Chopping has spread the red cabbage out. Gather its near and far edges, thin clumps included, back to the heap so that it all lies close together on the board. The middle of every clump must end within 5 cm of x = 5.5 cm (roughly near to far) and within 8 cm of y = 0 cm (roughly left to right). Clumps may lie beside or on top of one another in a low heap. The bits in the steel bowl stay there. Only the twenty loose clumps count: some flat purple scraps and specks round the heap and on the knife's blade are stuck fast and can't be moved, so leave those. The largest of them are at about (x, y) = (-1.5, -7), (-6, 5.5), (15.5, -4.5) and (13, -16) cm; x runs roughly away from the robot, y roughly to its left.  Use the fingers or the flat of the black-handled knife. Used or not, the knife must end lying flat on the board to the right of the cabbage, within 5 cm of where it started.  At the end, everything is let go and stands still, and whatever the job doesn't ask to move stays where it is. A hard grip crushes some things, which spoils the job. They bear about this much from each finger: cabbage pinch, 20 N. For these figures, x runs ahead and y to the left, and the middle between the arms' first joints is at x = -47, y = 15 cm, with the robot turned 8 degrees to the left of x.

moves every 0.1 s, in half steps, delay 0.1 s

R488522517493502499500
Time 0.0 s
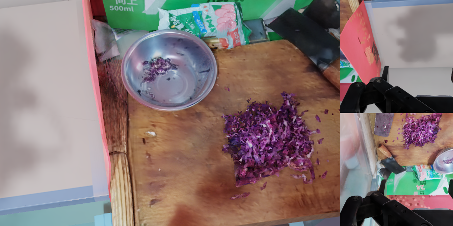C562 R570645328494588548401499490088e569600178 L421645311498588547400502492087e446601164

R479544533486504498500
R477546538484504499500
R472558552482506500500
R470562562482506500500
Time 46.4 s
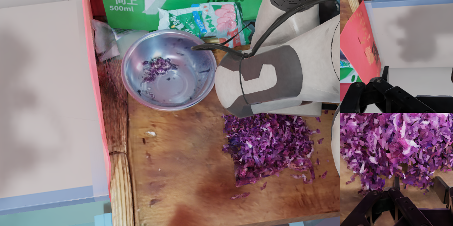C562 R541743380499600502400499509053e557598295 L421645311498588547400502492087e446601164

R500500491497526499500
R498498492497518499500
R499498494498510501500
R500498496
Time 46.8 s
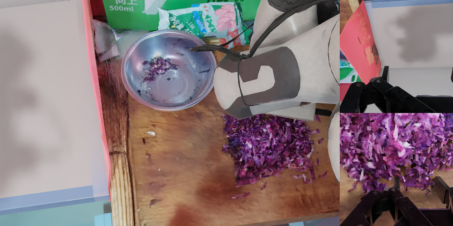C562 R541743379500600501402500519053e557598295 L421645311498588547400502492087e446601164

hold
hold
hold
R499498498498500501492
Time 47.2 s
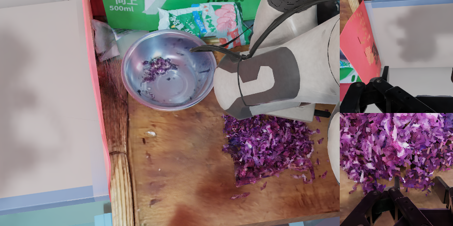C562 R541743379500600501402500521053e556598295 L421645311498588547400502492087e446601164

R499498498498500501492
R500498500498498501494
hold
hold
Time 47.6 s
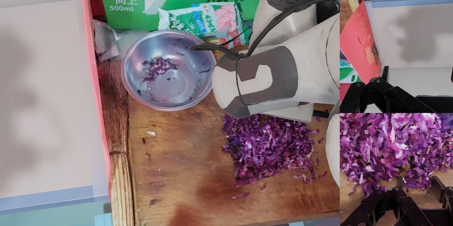C562 R541743379500600500402500522046e556598294 L421645311498588547400502492087e446601164

hold
hold
hold
hold
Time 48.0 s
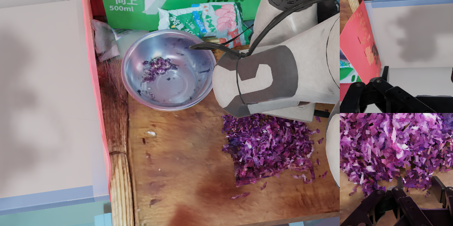C562 R541743378500600500402500521046e556598294 L421645311498588547400502492087e446601164

R502500504
R502500504
R502500504
R500500504502500499508
R500502504502500499508
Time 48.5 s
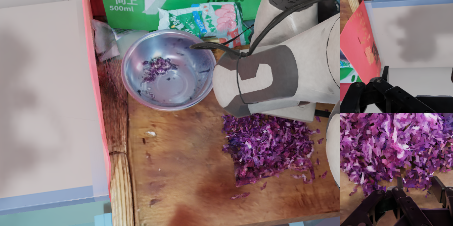C562 R541743378500600500402500521046e556598294 L421645311498588547400502492087e446601164

R500502504502500499506
R497502504
R496500504
R496500504
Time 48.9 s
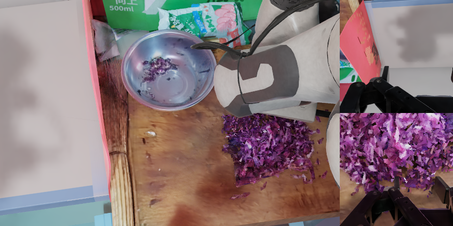C562 R541743378500600500402500521054e556598294 L421645311498588547400502492087e446601164

R496500504
R498500505
R500500504
R500500504
